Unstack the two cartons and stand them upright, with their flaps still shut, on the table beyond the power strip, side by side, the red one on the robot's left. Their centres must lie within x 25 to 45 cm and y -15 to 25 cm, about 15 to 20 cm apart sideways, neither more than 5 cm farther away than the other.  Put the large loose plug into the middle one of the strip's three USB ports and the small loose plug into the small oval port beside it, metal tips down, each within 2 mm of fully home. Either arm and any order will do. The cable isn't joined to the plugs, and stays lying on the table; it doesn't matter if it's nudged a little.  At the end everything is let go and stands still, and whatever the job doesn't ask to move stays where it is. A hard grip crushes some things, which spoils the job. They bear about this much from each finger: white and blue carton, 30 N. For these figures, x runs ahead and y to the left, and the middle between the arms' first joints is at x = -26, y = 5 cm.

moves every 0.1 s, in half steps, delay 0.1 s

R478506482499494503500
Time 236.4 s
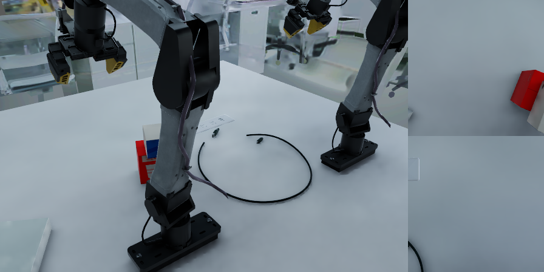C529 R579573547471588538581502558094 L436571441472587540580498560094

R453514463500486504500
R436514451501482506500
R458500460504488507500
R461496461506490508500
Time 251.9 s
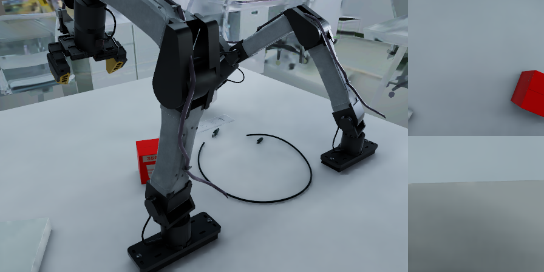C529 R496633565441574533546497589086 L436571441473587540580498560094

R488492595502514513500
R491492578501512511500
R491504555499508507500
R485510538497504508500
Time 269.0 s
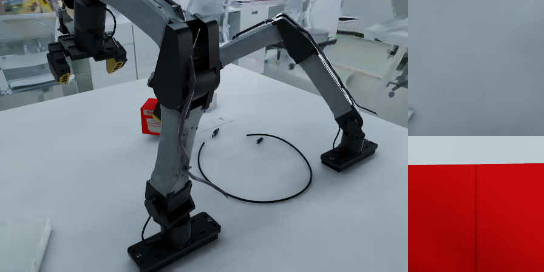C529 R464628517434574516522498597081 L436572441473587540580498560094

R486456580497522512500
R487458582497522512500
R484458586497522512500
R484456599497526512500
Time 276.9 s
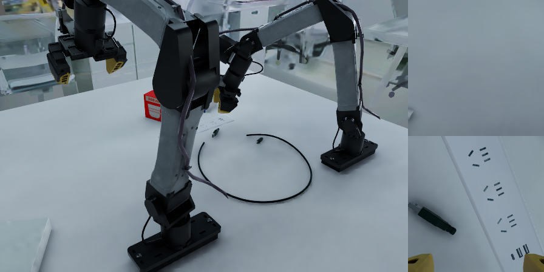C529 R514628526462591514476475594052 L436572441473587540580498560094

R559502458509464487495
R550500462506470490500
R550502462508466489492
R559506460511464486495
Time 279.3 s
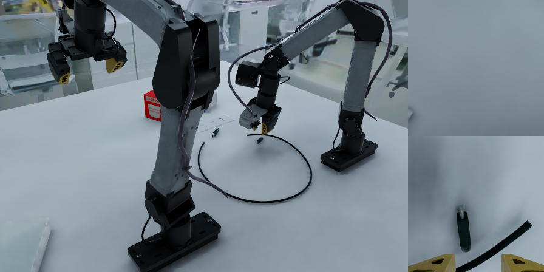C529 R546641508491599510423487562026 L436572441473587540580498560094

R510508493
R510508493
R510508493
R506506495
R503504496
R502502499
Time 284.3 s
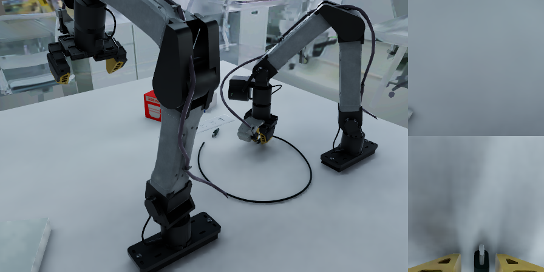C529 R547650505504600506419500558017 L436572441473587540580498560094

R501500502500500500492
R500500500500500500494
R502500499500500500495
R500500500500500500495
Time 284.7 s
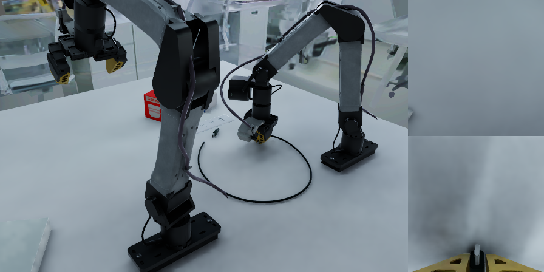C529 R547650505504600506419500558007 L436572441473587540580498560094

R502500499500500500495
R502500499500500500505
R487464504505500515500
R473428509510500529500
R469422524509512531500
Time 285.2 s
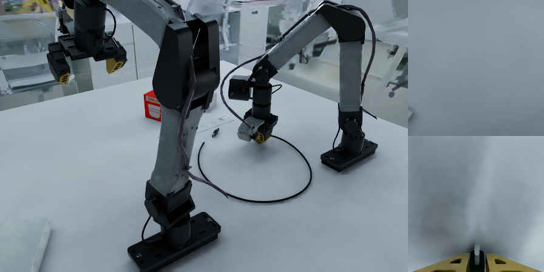C529 R546648506501600507419497558007 L436572441473587540580498560094

R471436536506522526500
R478470546502536513500
R485486556498544505500
R487498560496550500500
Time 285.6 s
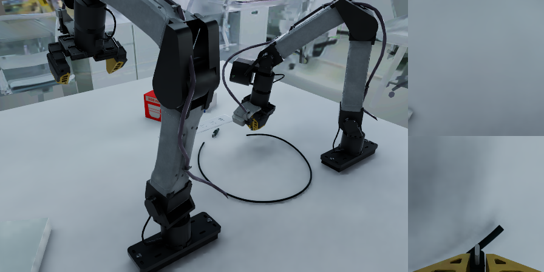C529 R541639511489599511426485566007 L436572441473587540580498560094

R491508560494552496500
R491508558492552497500
R491506558493552499500
R489506559493554499500
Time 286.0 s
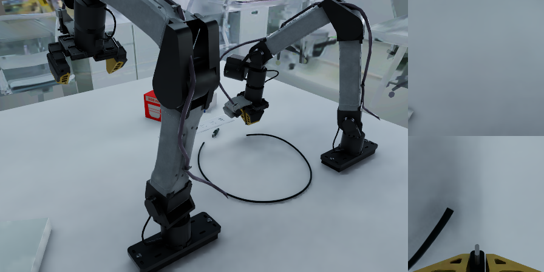C529 R538640521493599510445487583007 L436572441473587540580498560094

R489508559492554497500
R489508559492554497500
R491508558493554499500
R492512553495550498500
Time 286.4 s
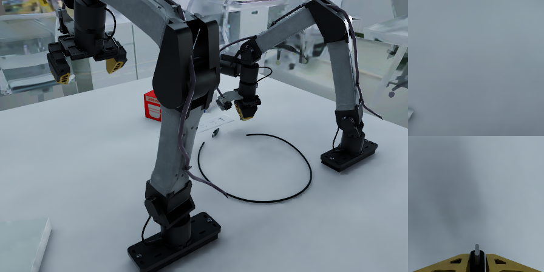C529 R535641530496600509469490595007 L436572441473587540580498560094

R495518545493546495500
R500516527493532495500
R504522513493520495500
R509524505495512494500
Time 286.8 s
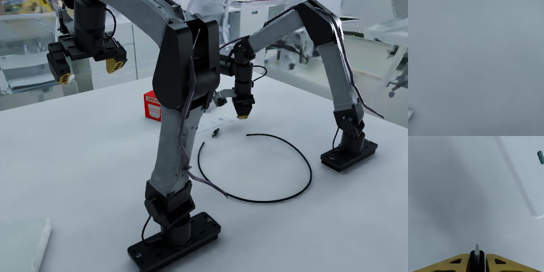C529 R534643537499600506488494599007 L436572441473587540580498560094

R508526503495508494500
R510526502494506492500
R510522502495506494500
R508520503496504493500
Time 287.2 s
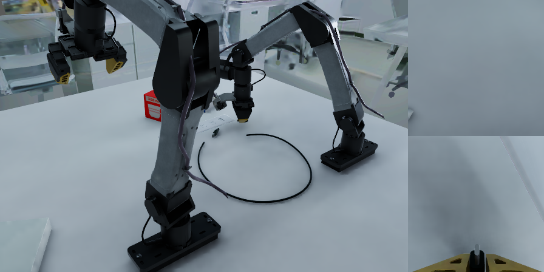C529 R535647536502600504491497600007 L436572441473587540580498560094

R510518502496504493500
R510520502496504493500
R510514502497504495500
R509508505
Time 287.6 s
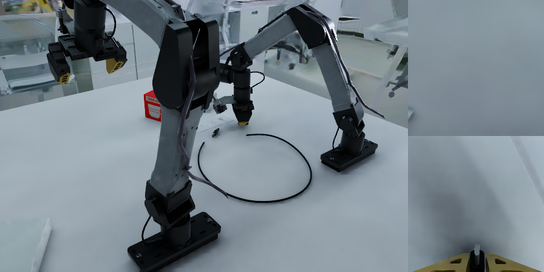C529 R535649536505600502492498600007 L436572441473587540580498560094

R507506505
R506506504
R507504505
R507504505
R506504504
R504502503
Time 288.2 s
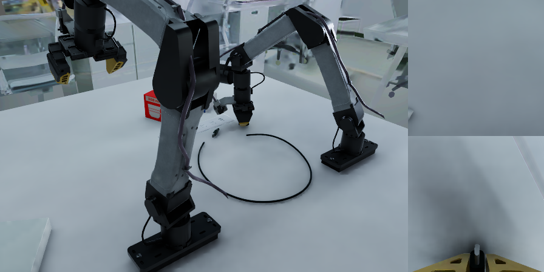C529 R536650536506600501493499600007 L436572441473587540580498560094

hold
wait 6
R503502501500500500533
R502502499500500500533
R500500500500498500517
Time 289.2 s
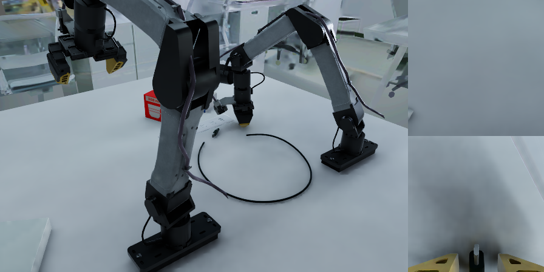C529 R536650537506600501494499600030 L436572441473587540580498560094

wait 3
R492472502506498508500
R486442507511498517500
R488434508512500525500
R490430507512500534500
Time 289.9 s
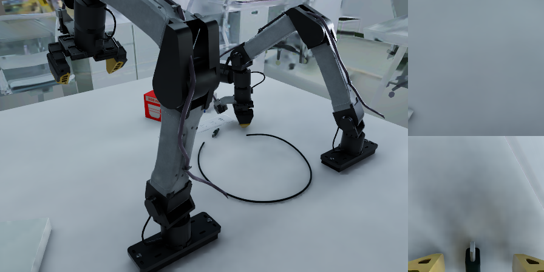C529 R536648537504600503494498600039 L436572441473587540580498560094

R504448503507500541500
R514466497501498544500
R522478491498496546500
R520480486497494548500
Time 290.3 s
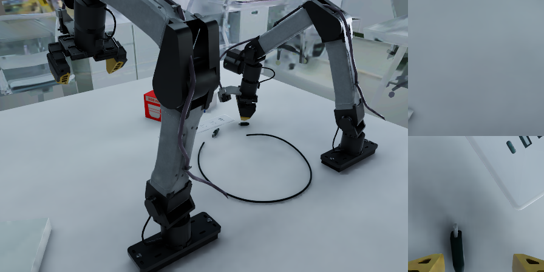C529 R536643540483598509497491600039 L436572441473587540580498560094

R518480482496494551500
R515480481496494551500
R514480480496492551500
R514480480496492551500
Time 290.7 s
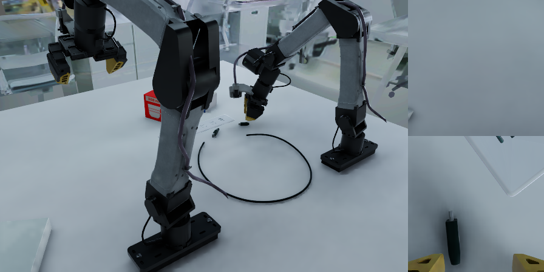C529 R540643540460591510501490599039 L436572441473587540580498560094

R515480477496490551500
R515480477496490551500
R513480476495490549500
R510480475496490546500
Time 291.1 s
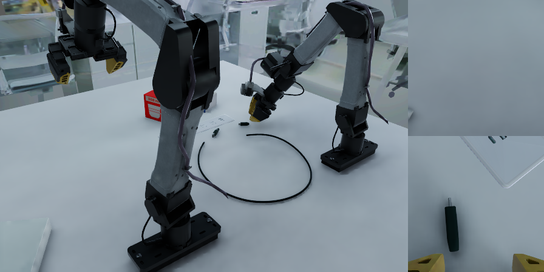C529 R543644540439578510504490599039 L436572441473587540580498560094

R506478475497490539500
R506478475499490538500
R507478479499490538500
R511482477498492537500
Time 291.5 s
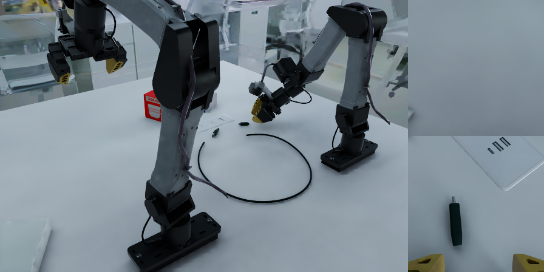C529 R545643540424565510505491599039 L436572441473587540580498560094

R506488477494492525500
R503496474492492515500
R500496478493494508500
R500496482496496506500
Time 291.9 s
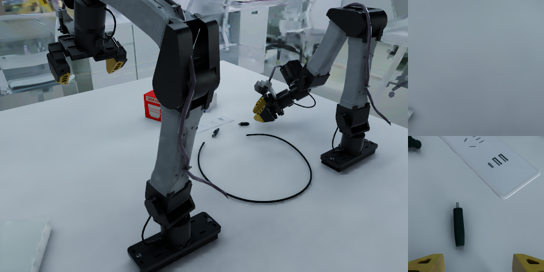C529 R546641539418556509504491599039 L436572441473587540580498560094

R502496486495496504500
R502498486495496504500
R502496490
R503498492
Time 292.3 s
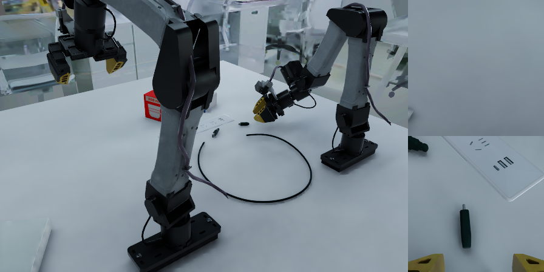C529 R546641538416555507503492600039 L436572441473587540580498560094

R500496496
hold
hold
hold
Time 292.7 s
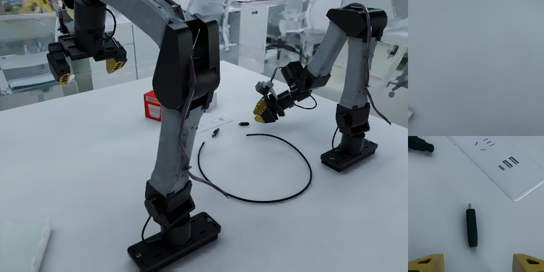C529 R546641537416554505502494600039 L436572441473587540580498560094

hold
R499496503
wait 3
R489506501500496500500
R477514498497492499500
R466520499496490497500
R459522502496488497500
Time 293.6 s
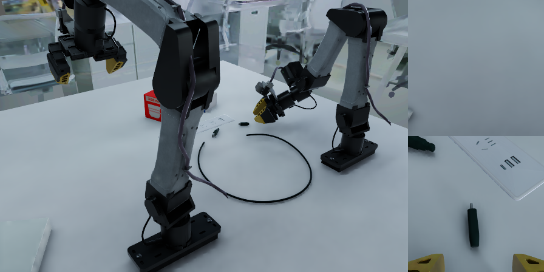C529 R545642536416555504501495600039 L436572441473587540580498560094

R466512508499490498500
R472512511499494498500
R476516510499494498500
R477520507496494497500
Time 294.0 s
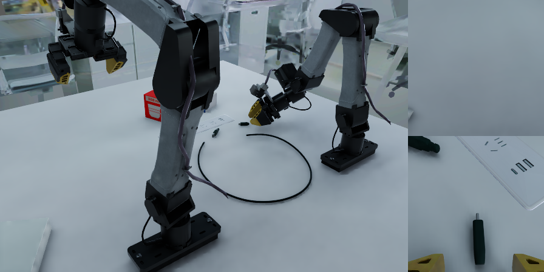C529 R542644536417556500497497600039 L436572441473587540580498560094

R478520506496494497500
R477518507497494499500
R478518504497494499500
R479516503499494498500
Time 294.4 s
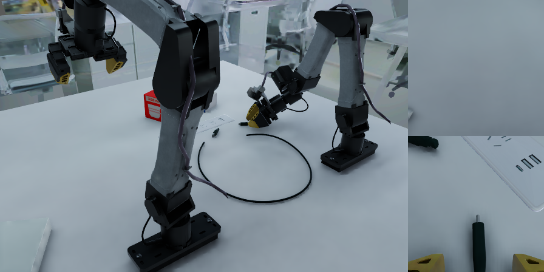C529 R540647536418557497496499600039 L436572441473587540580498560094

R480510505
R483506506
R486506507
R487506509
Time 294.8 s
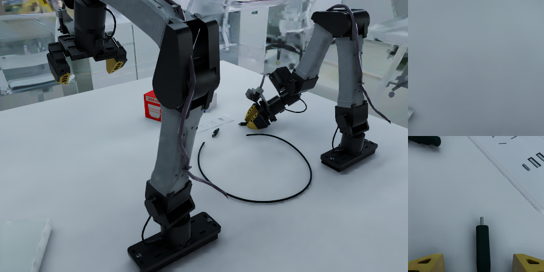C529 R539648536418557495494500600039 L436572441473587540580498560094

R487506509
R488506508
R491504504
R495502503
R495500504
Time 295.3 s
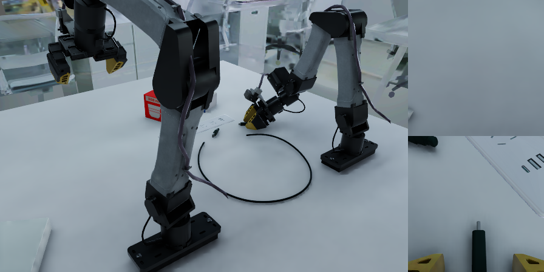C529 R538648536418557494494500600039 L436572441473587540580498560094

hold
hold
hold
hold
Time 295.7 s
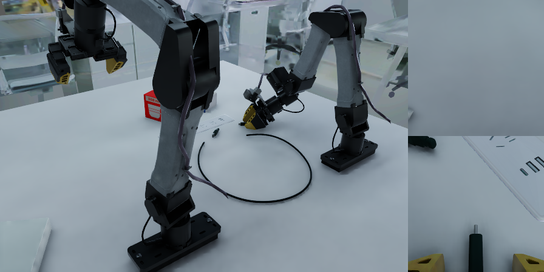C529 R537648537418557494493500600039 L436572441473587540580498560094

R500502500500500500460
R500502500500500500460
R502500499499500498486
R502500499499502498494
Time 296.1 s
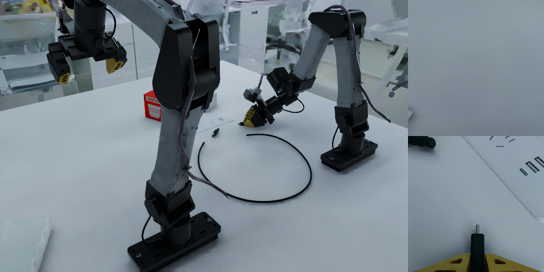C529 R537649537418557495493499600007 L436572441473587540580498560094

R500500500500502500494
R502500499500502500494
R498474505504502505494
R495450512511502508494
R491444513509506509494
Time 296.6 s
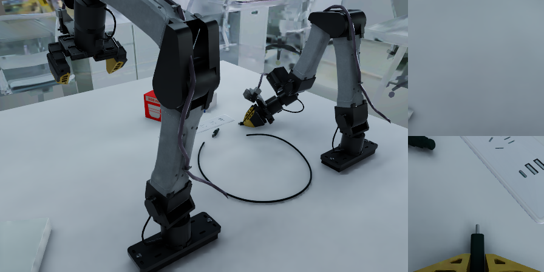C529 R537648537418557495493498600007 L436572441473587540580498560094

R491448513505510506494
R490464512492516502494
R490470512486522498494
R489470514477530498494
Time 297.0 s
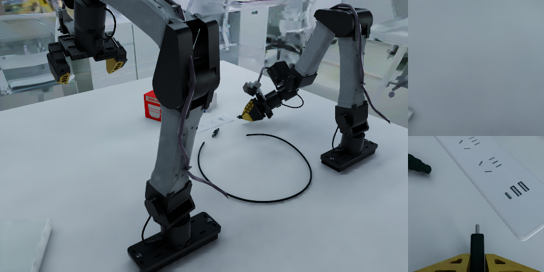C529 R536643538417555498497498600007 L436572441473587540580498560094

R486466518473536495494
R485468519469540495494
R486470520466542494494
R487474520463542493494
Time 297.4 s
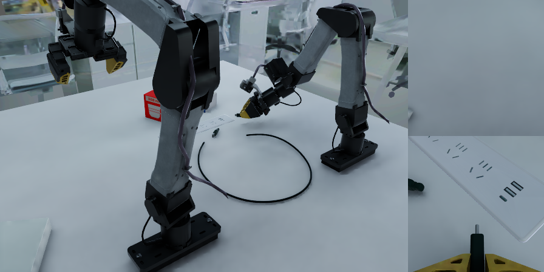C529 R534641539419559502511512599007 L436572441473587540580498560094

R488474521463544493494
R486472520464544495494
R486472520464544495494
R487472520464544495493
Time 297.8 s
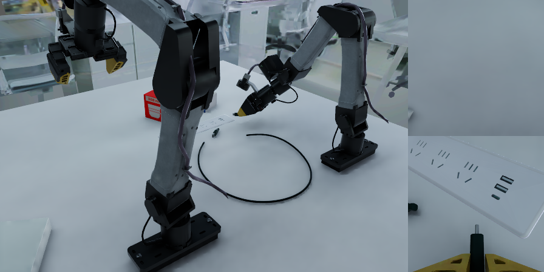C529 R532641539424565504531531590007 L436572441473587540580498560094

R487474520466544494493
R487474520466542494493
R486474520466542494493
R486476520466542494493
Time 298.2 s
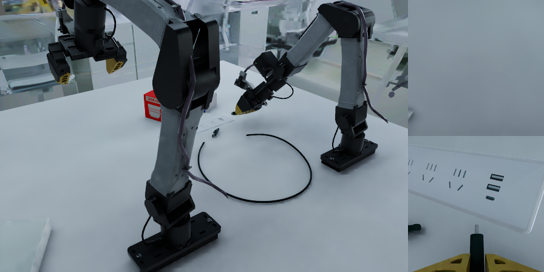C529 R530640540429570505549545575007 L436572441473587540580498560094

R486480518466542494493
R487488515463544493493
R489494514463544492493
R489498514462542490493
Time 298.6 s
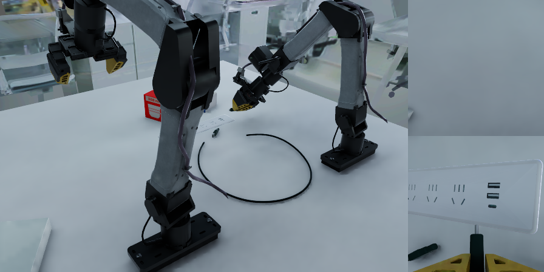C529 R528637541432574505563555555007 L436572441473587540580498560094

R489498514462542490493
R489496514463542492493
R488496512463542492493
R488496512462542490493
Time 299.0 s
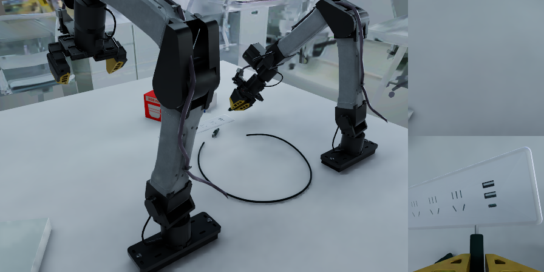C529 R527636542437578501575559530007 L436572441473587540580498560094

R488498512462542490493
R486498513464542491493
R488498512464542491493
R487498511462540490493
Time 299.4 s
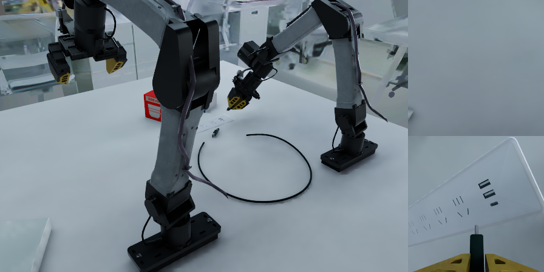C529 R525636543442581497581558503007 L436572441473587540580498560094

R487498511462540490493
R487496509463540492493
R486496507461540492493
R485494505461540492493
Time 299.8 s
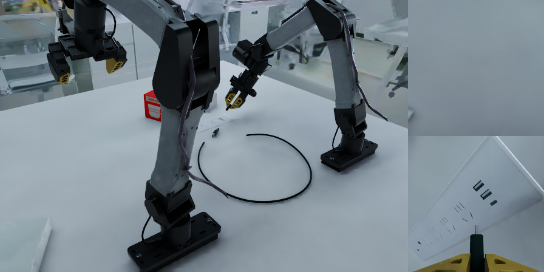C529 R524636544446584492583551476007 L436572441473587540580498560094

R485496505459540493493
R485496505459540493493
R485496505459540493493
R485496505458540492493
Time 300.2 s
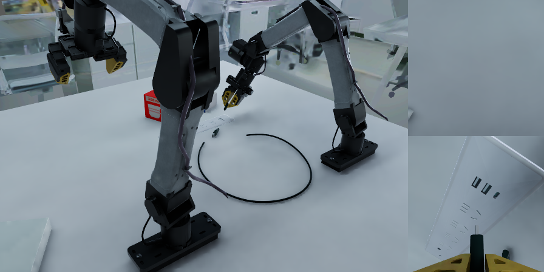C529 R521635544449584485579539452007 L436572441473587540580498560094

R487496504458540492493
R487500504458538492493
R488502503458538492494
R491506504463534493493
